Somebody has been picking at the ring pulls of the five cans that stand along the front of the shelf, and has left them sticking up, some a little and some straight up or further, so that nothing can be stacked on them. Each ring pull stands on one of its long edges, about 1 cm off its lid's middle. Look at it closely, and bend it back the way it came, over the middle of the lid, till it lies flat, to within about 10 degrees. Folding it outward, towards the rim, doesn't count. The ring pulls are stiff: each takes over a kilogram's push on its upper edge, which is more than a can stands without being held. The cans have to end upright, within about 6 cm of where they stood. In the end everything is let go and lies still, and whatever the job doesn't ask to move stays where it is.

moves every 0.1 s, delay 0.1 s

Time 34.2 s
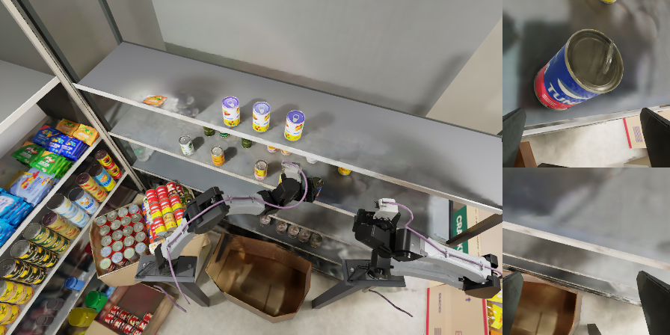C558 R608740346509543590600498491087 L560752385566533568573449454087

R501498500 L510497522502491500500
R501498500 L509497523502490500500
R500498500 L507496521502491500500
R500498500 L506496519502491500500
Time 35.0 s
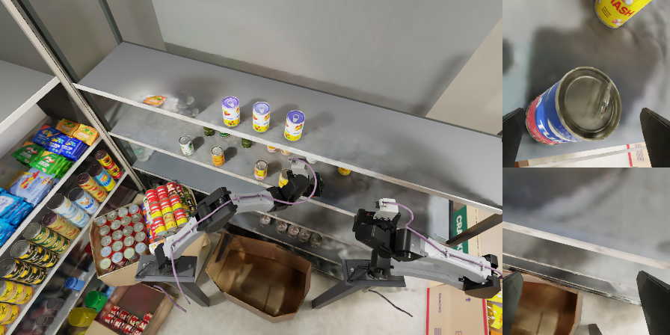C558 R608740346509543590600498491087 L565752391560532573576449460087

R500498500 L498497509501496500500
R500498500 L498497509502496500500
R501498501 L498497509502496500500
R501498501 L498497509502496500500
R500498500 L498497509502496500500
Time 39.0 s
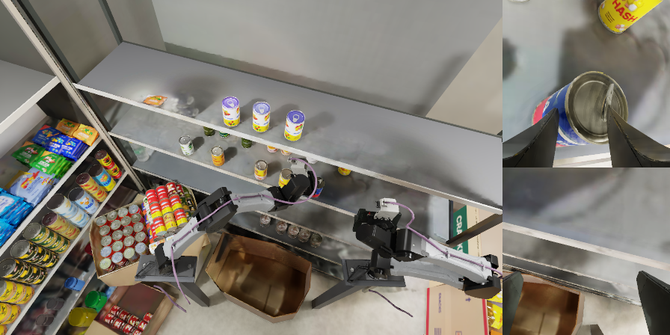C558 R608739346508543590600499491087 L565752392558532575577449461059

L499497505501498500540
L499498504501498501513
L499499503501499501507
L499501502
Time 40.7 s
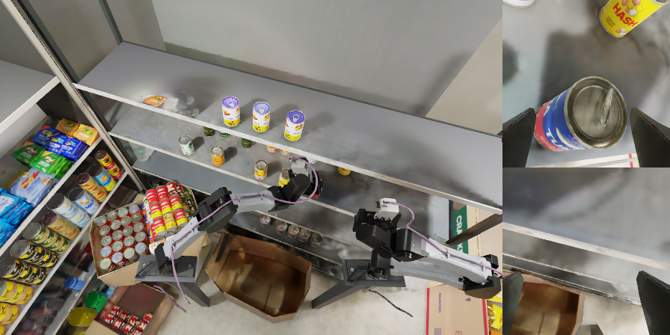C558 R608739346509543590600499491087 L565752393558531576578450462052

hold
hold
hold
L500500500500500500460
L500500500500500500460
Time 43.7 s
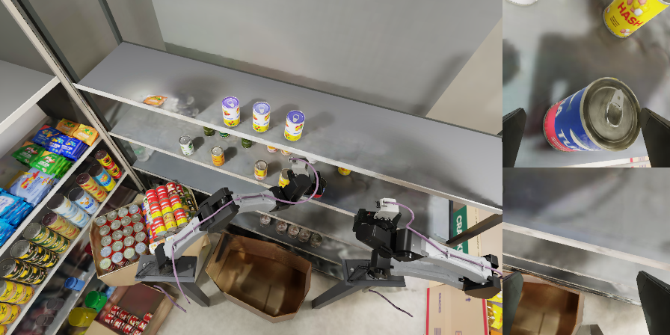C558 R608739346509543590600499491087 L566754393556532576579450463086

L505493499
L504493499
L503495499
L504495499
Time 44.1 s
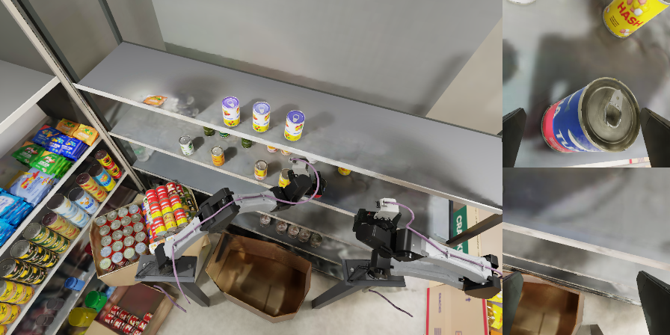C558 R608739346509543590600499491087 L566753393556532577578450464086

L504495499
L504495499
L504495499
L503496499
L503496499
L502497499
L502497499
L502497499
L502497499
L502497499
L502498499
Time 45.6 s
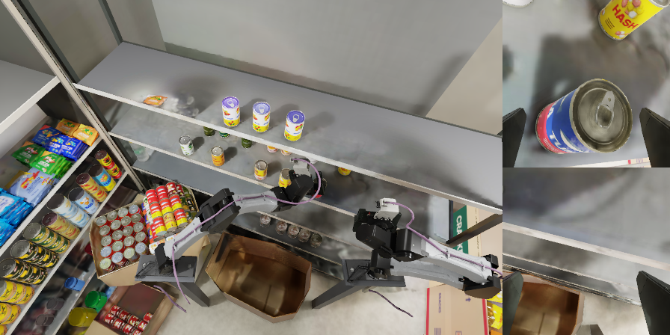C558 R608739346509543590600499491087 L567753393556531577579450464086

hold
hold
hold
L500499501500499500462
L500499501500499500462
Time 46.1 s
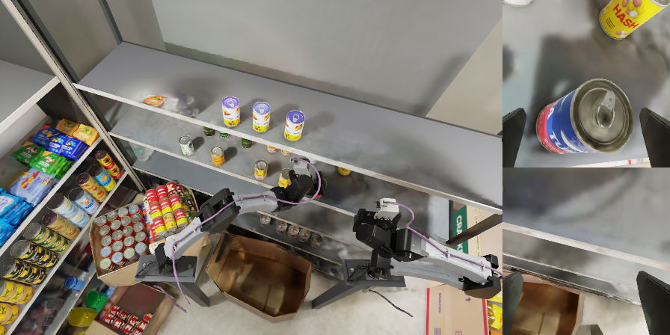C558 R608739346509543590600499491087 L567752393555531577579450464070

L500499500500500500478
hold
hold
hold
L500501499500500500461
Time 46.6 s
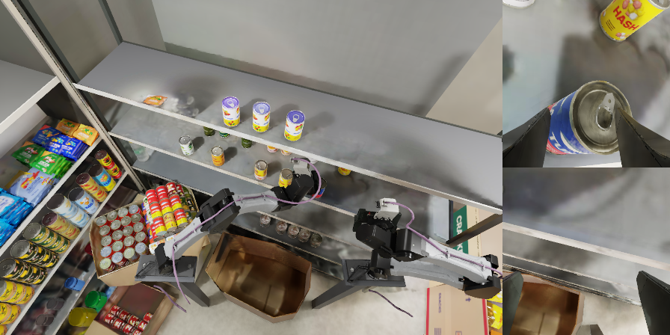C558 R608739346509543590600499491087 L567752393555531577579450464049

L500501499500500500461
L500501499500500500478
L499505498
L499505499
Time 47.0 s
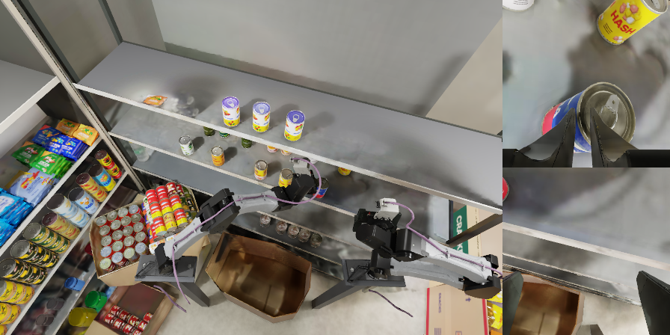C558 R608739346509543590600499491087 L568751393555530578578449465010

L499505499
L499505499
L499505499500501502540
L499505499500501502540
L499505499500501502540
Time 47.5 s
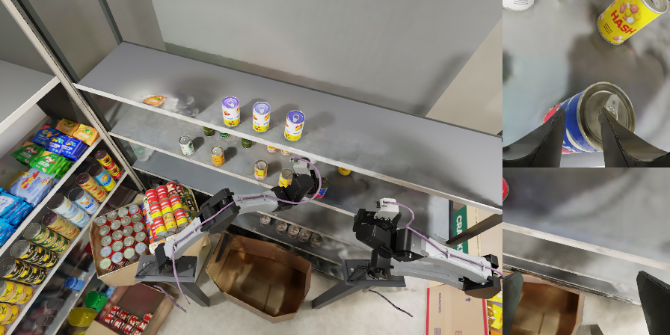C558 R608739346509543590600499491087 L568751393555530578578449465049

L499504499500501501538
L499504499500501501530
L499504499500501501511
L499504499
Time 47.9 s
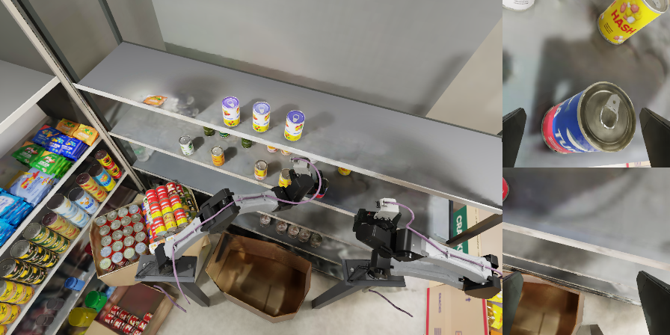C558 R608739346509543590600499491087 L568751393555530578578449465086

L499505499
L499505499
L499504499
L499503499
L499503499
L500503499
L500502499
hold
L500502499
hold
L500502499
hold
L500502499
L500502499
hold
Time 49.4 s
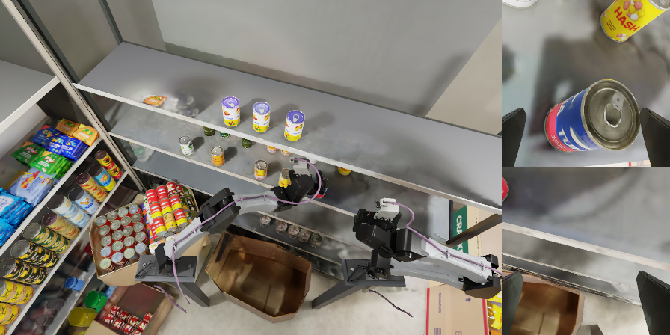C558 R608739346509543590600499491087 L567752393555531578579450465086

hold
hold
hold
L499492494504500497500
L498484488508500495500
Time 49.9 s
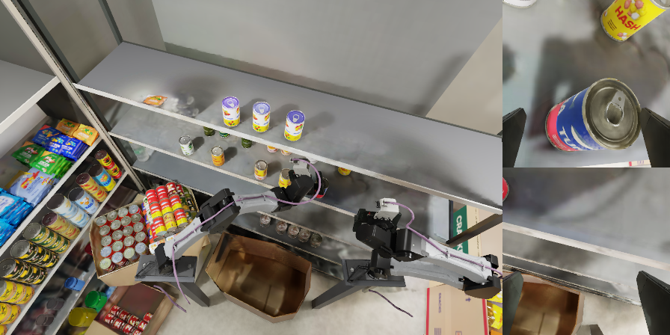C558 R608739346509543590600499491087 L567752393555529578578449464086

L483492474505502501500
L470491464503504505500
L453492468502505513500
L445498476503506519500
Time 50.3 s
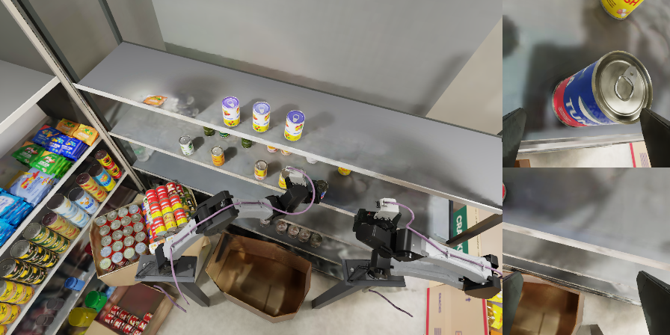C558 R608739346509543590600499491087 L557759381557534575580458458087

L439493491506507522500
L438482501510508523500
L444474522513512522500
L448475542515515521500
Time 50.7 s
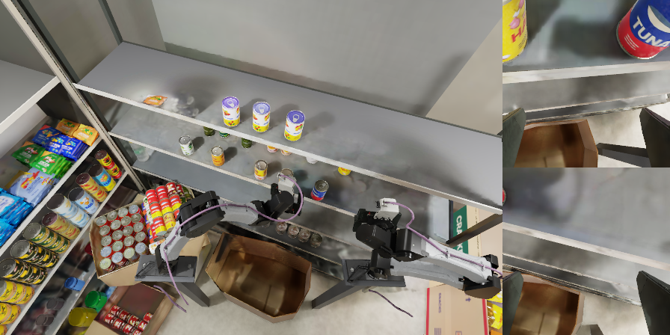C558 R608739346509543590600499491087 L540762378554544571584480449087

L465479549514515517500
L481484544512515513500
L497486528508512507500
L507486519506509503500
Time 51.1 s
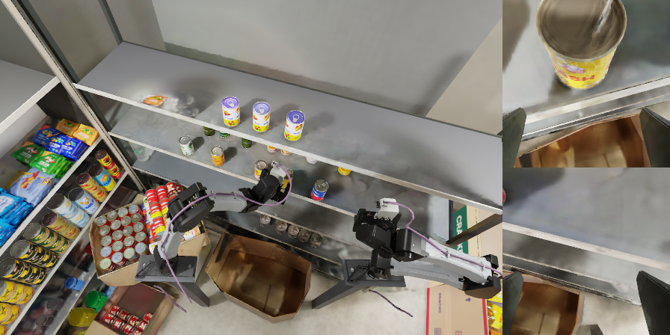C558 R608739346509543590600499491087 L529760392555546570579499438087

L509487513504505500500
L506491510502502499500
L503490510
L502488511
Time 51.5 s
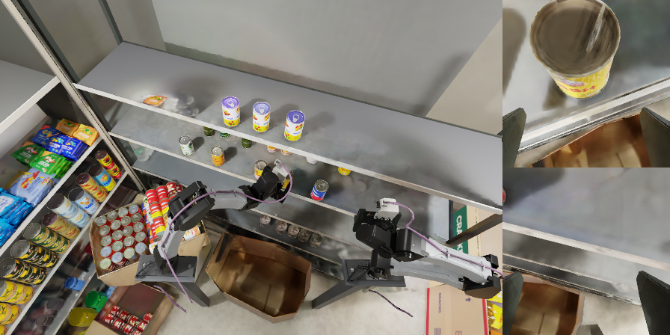C558 R608739346509543590600499491087 L531761392558546567575502434087

L502487511
L502487511
L501490509
L500495505
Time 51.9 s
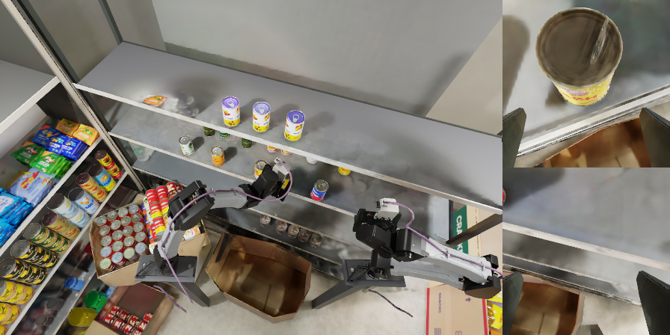C558 R608739346509543590600499491087 L532758395558544568576501435087

L500498502
hold
hold
hold
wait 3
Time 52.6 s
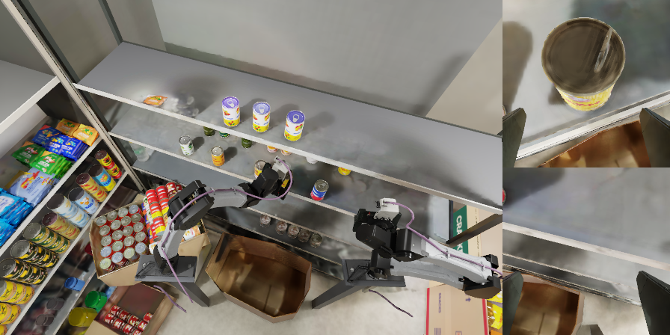C558 R608739346509543590600499491087 L532757395558544569576501435087

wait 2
L503502503
L506504506
L509507510
L510509512
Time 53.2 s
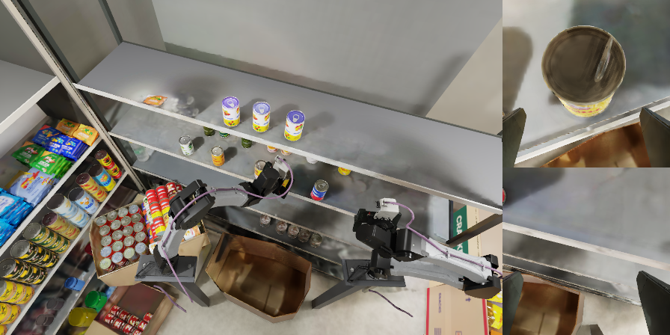C558 R608739346509543590600499491087 L534758397558543569576501435087

L511510513
L511509513
L510508510
L508507508
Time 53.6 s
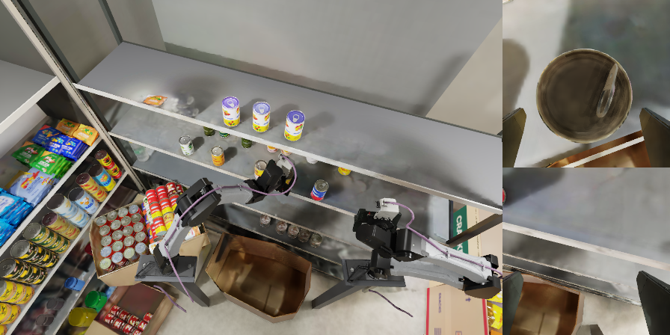C558 R608739346509543590600499491087 L538761402558544569576500435087

L506505505
L504504504
L502503502500501501460
L500503501500501501460
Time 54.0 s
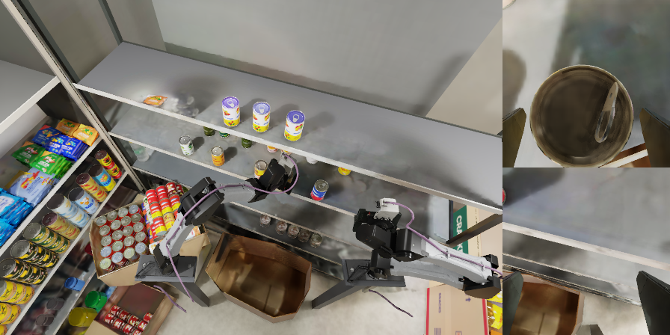C558 R608739346509543590600499491087 L539761403558544568576500435063

L500502500500500501477
L500502500500500501489
L500502500500500501489
L499502500500500501489
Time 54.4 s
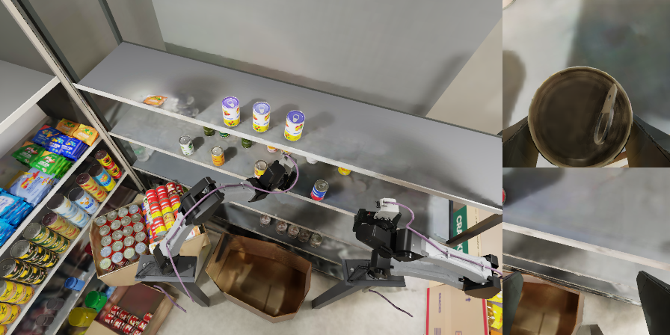C558 R608739346509543590600499491087 L539761403558544568576500435058

L499502501500492501490
L499502501500484501490
L498502502501473500490
L497503502501465500490
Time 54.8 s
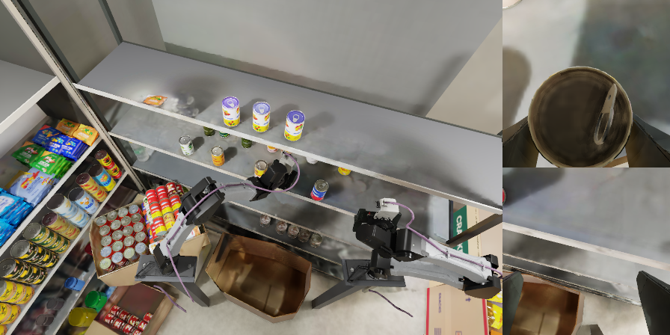C558 R608739346509543590600499491087 L538761405551545573582501443058

L497502501502461500490
L494502503503458499490
L492503503504462498490
L491503504505465497490
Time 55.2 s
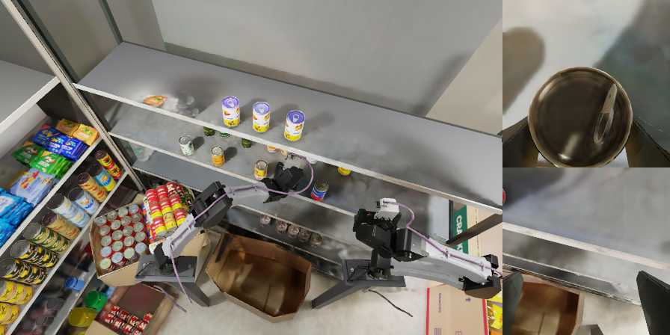C558 R608739346509543590600499491087 L540761405521547585596504474058

L491503503505474497490
L493503502505480497490
L494502500504487498490
L496502499504492499490
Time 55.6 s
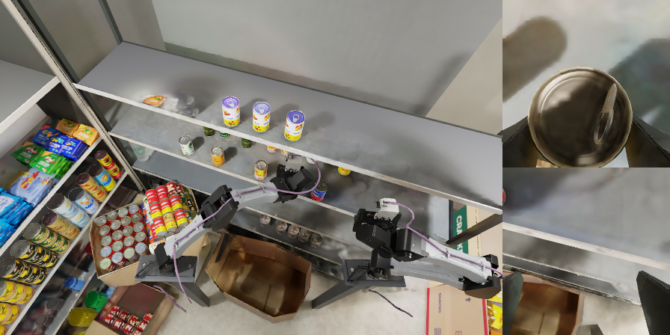C558 R608739346509543590600499491087 L538761406504546589600502494058

L497502498504495500530
L497502497503496501530
L498500489503497501521
L499497482502497501500
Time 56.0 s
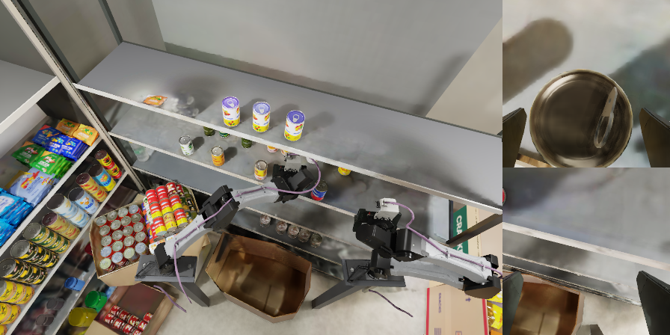C558 R608739346509543590600499491087 L538761406503545589600501496086

L497498467501499499500
L498497453501501496500
L497483454503504484500
L497462464505506472500
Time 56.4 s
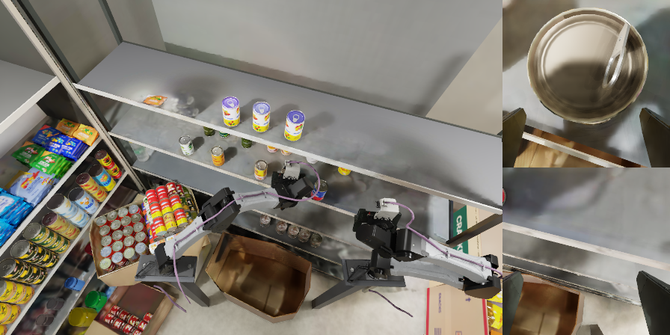C558 R608739346509543590600499491087 L537768395505547588600500494086

L490449481504508466500
L484452492501509466500
L481464501500508475500
L481475506500505483500
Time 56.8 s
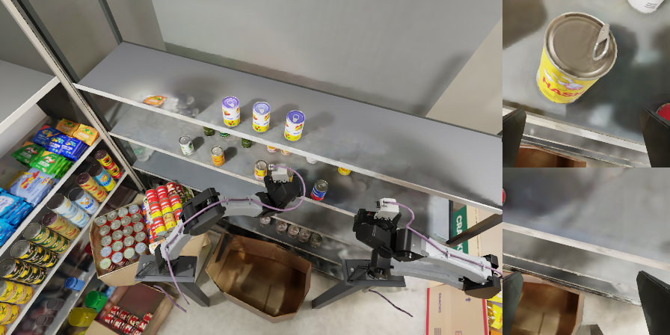C558 R608739346509543590600499491087 L535753393528535590592463485086

L489484504500504490500
L495487501500503494500
L497488498500502496500
L497488497501501496500
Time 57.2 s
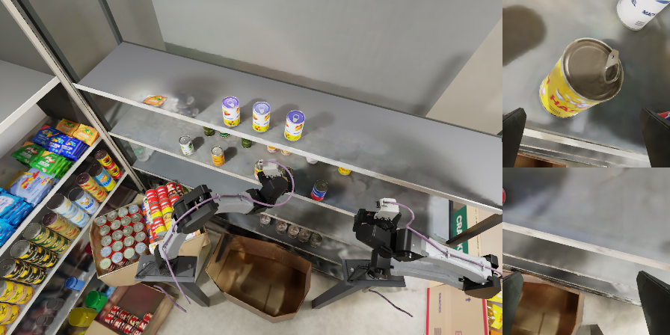C558 R608739346509543590600499491087 L533752395533534588589458483086

L496487497501500496500
L495488497501500497500
L495489497
L494488497
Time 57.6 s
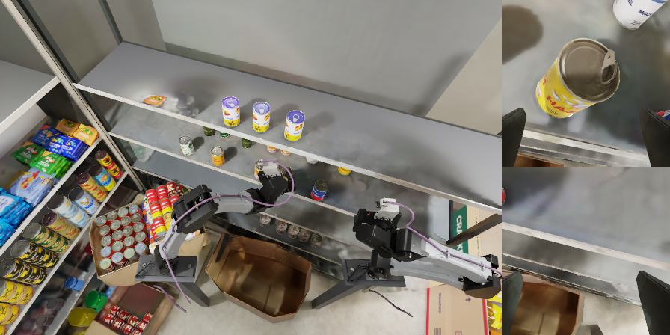C558 R608739346509543590600499491087 L533751395534533588589457482086

L494488497
L494488497
L494488497
L494488497
L496489498
L497493499
L498498500
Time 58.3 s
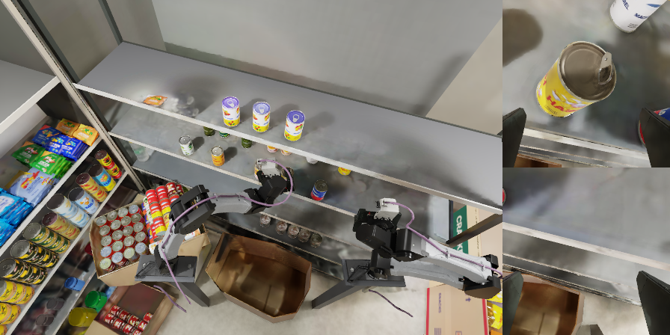C558 R608739346509543590600499491087 L532748395534532588588456482086

L498501499
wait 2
L500501504
L502503508
L504504514
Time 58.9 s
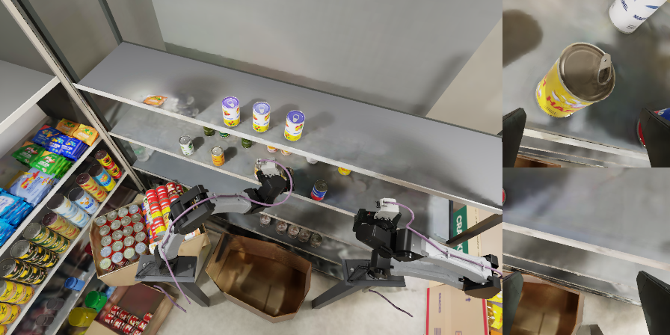C558 R608739346509543590600499491087 L532749395534532588588456482086

L508506518500499499500
L512508521
L514515521499499501500
L512519517
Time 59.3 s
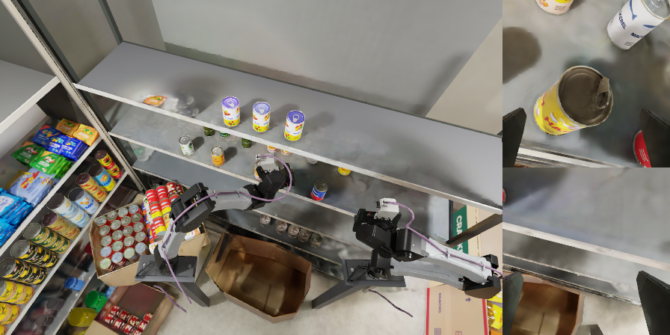C558 R608739346509543590600499491087 L533747401533530590587453484086

L511518514
L509517510499500503500
L507516508499500503500
L506517505499501503500
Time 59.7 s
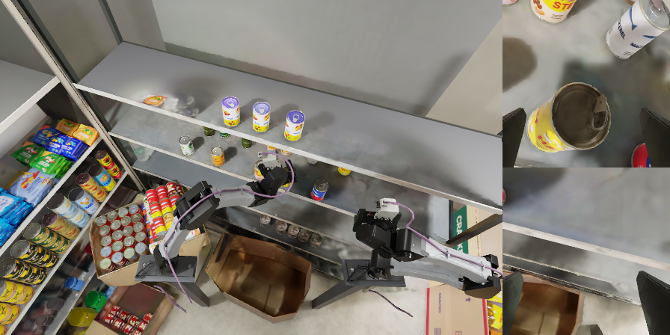C558 R608739346509543590600499491087 L535747404532530590587452484086

L505517504499501503500
L505516504499501503500
L505516503499501504500
L505516503499501504500
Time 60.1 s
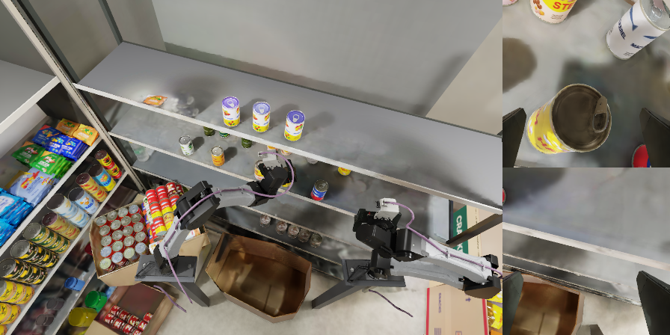C558 R608739346509543590600499491087 L535748404533530590587453484086

L505516503499500503500
L505516503499500503500
L505516503499500503500
L505515503499500503500
L505515503499500503500
L503513502499500503500
L503510502
L503509502
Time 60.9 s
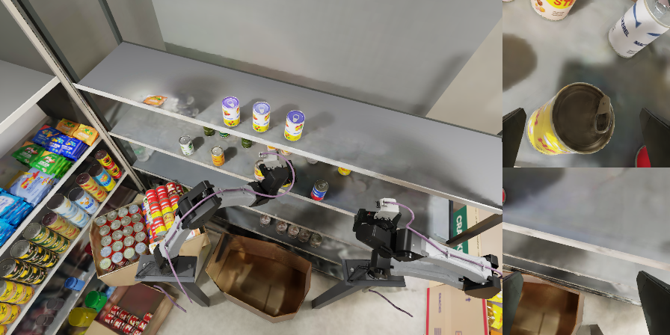C558 R608739346509543590600499491087 L535749405532530590587453485086

L502509502
L502510502
L502510502
L502510502
L502510502
L502510502
L501509501
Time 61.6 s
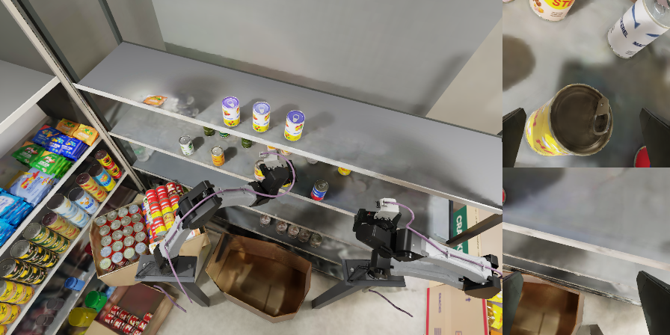C558 R608739346509543590600499491087 L536750405532531590587453485086

L500505501
hold
hold
hold
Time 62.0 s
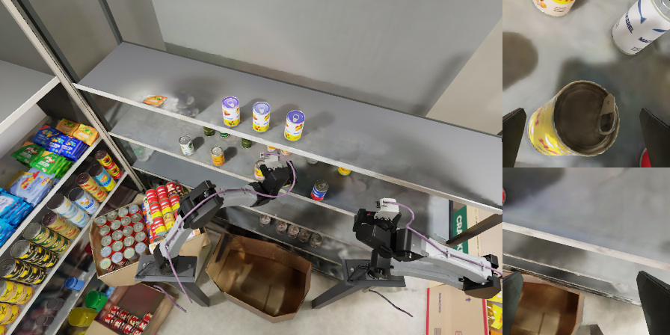C558 R608739346509543590600499491087 L536751405532532589588454485086

hold
hold
hold
L500501500500500500482
L500501500500500500482
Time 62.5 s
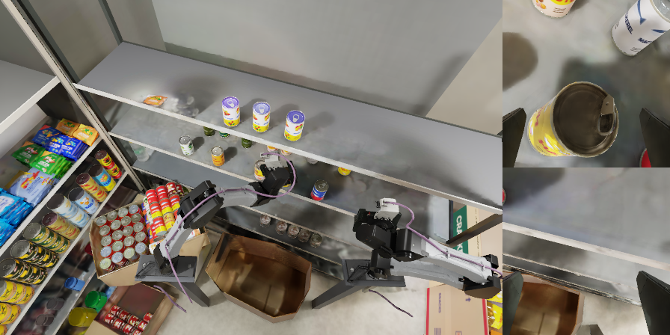C558 R608739346509543590600499491087 L536751405532532589588455485074

L500500500500500500489
hold
hold
hold
L500500500500500500460
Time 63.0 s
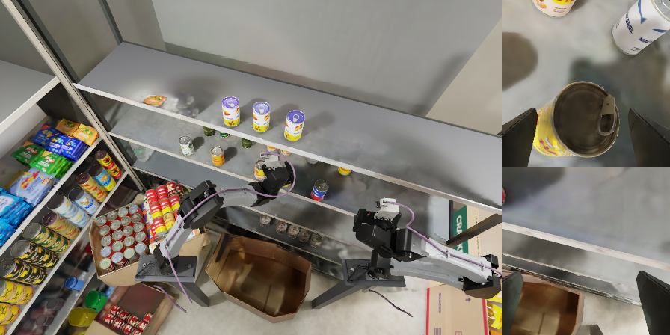C558 R608739346509543590600499491087 L536752405532532589588455485069

L500500500500500500460
L500500500500500500465
L499504498499501501479
L499504498499501501480
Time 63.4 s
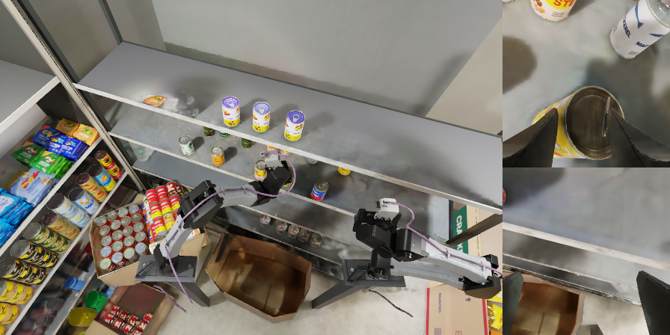C558 R608739346509543590600499491087 L536750406532531590588454485037

L499504497499501501480
L499504498
L499504498499501501540
L499504497499501501540
L500503498499501501540
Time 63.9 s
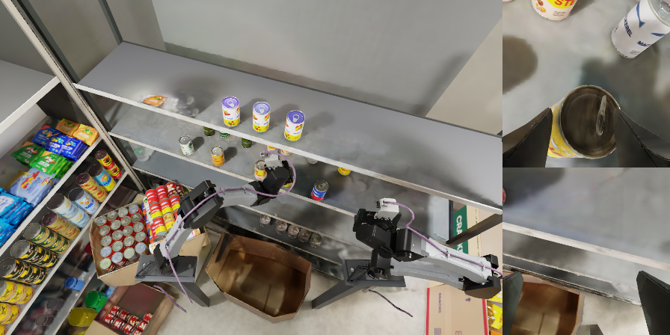C558 R608739346509543590600499491087 L536751406532531590588455485077

L500503498500501500513
L500502498500501500507
L500502498
L500502498
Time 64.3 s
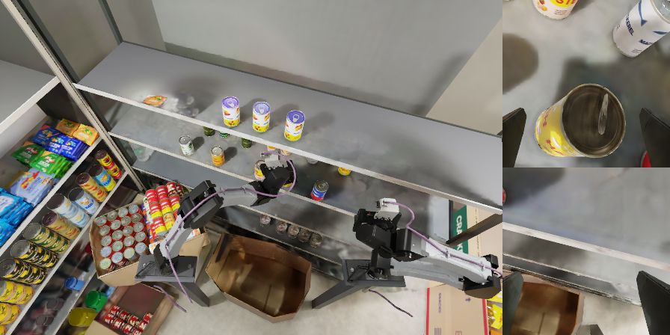C558 R608739346509543590600499491087 L536751405532532589588455485086

L500502498
L501502498
L500502498
L500503498
L500503498
L499502498
L500502498
L500503498
L499503498
L499502498
L499503498
L500503498
L499502498
L499503498
L499503498
L499503498
L499503498
L499503498
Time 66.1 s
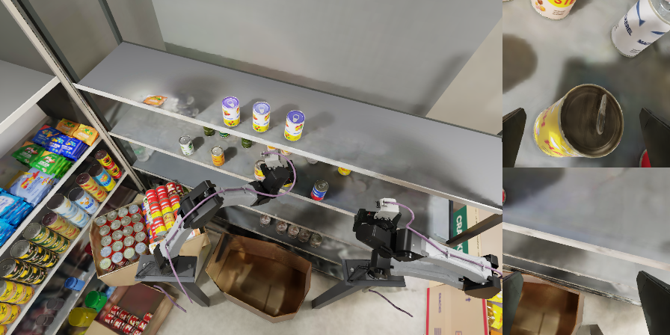C558 R608739346509543590600499491087 L536751405532531589588455484086

L499502498
hold
hold
hold
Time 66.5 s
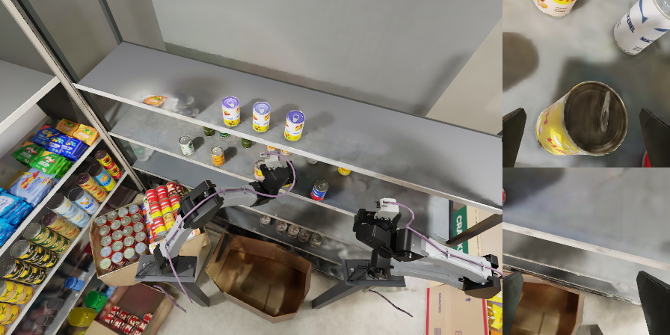C558 R608739346509543590600499491087 L535752405532532589588455484086

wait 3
L501498500
L501498500500500500466
L501498500500500500466
L501498500500500499480
L501498500
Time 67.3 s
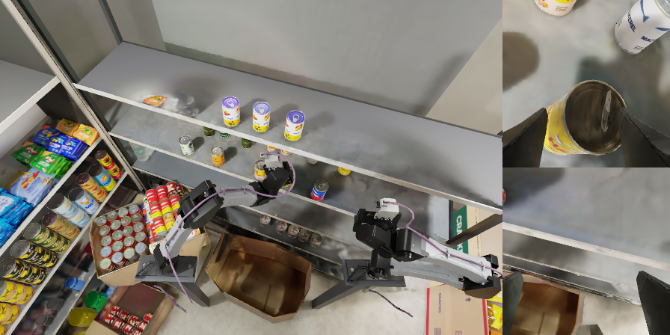C558 R608739346509543590600499491087 L535752405532532589588455484053

L501498500
L501498500
L501498500500500500460
L501498500500500499460
L501498500500500499474
